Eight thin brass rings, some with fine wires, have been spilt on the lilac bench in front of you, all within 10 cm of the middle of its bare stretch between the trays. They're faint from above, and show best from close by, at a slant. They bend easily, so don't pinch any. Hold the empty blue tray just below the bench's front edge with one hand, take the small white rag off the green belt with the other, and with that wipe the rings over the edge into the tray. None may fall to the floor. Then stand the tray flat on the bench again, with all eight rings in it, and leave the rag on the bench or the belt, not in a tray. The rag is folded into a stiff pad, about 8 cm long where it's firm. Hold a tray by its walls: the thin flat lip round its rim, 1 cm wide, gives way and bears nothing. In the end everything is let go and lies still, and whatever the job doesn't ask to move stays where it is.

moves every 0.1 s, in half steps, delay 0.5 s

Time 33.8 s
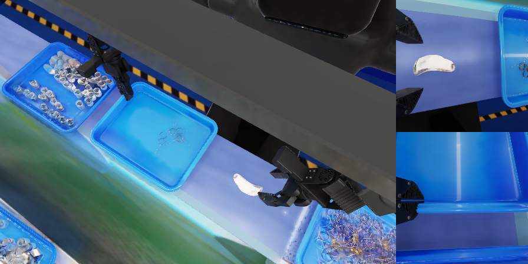C566 R430717384514593466420531551003e468599444 L547694296462589526558501582070e650620279

R497502504
R496502505
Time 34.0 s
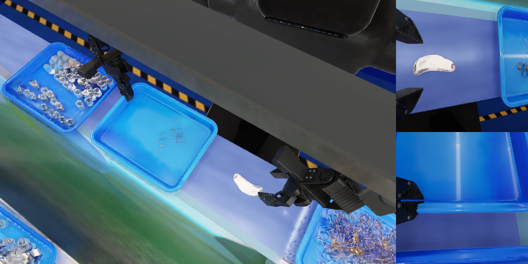C566 R431718384515593466420531551003e467600443 L547694296462589526558501582070e650620279

R496502505
R496502505
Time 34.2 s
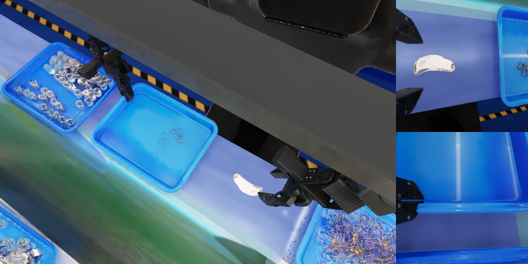C566 R431718384515593466420532551003e467600443 L547694296462589526558501582070e650620279

R497500504
R497500504
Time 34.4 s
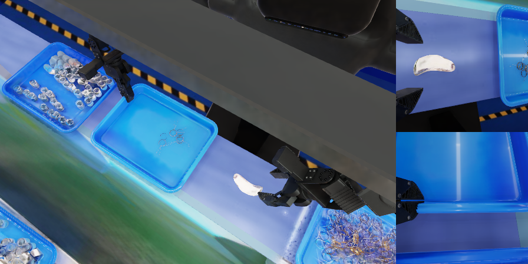C566 R431719384515593466420532551003e467600443 L547694296462589526558501582070e650620279

R497502504
R497502504
R497500504
R497500504500502500514
R497500504500502500513
R497496504500500500525
R501492502499500498519
R499466512499500498516
R497442520499500498509
R493422522500502500515
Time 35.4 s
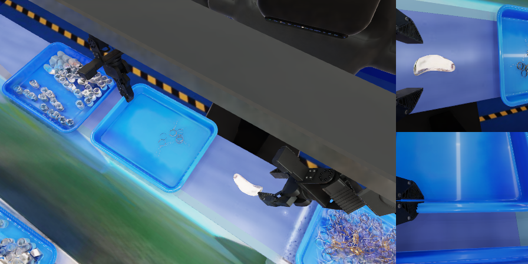C566 R430719385514593466420531552011e467600443 L547694296462589526558501582070e650620279

R495414521502502499512
R497406515500500500524
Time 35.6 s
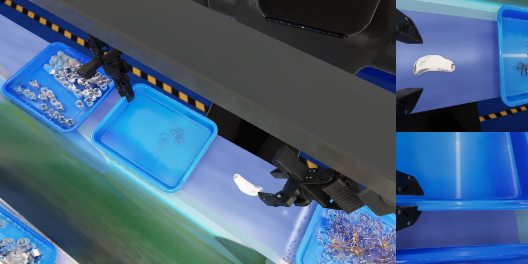C566 R430718385514593466420531552020e467600443 L547694296462589526558501582070e650620279

R496404509500500500519
R498442505500500500514e522482507
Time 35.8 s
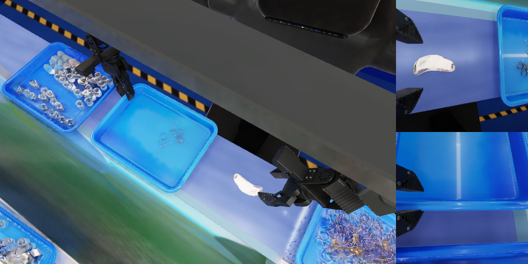C566 R429714386515593466420531551030e468597444 L547694296462589526558501582070e650620279

R499480503500500500506e511500503
R505496497
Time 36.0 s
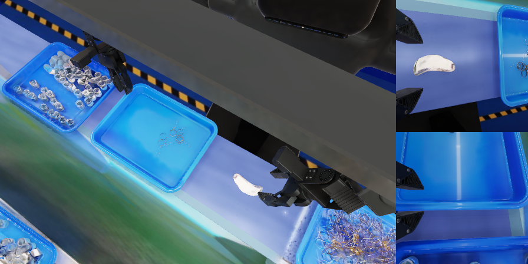C566 R429704388515593466421531552040e471592446 L547694296462589526558501582070e650620279

R504498495
R503498496
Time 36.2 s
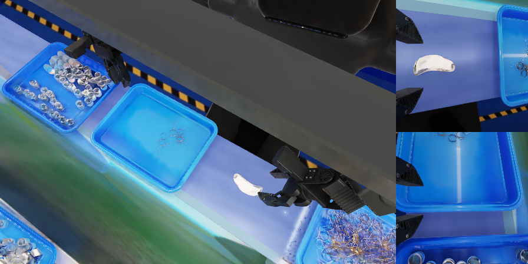C566 R428695389515593466421531552054e474588447 L547694296462589526558501582070e650620279

R503498496
hold
